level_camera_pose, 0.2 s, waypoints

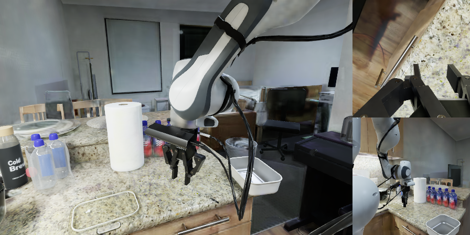R 9 311 512, -8 100 1, -81 -7 59, 42. Camera 414, 0 23 97, 100 2 0
R502578378492600501419493559042

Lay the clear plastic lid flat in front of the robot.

R483578372497600501431497573042
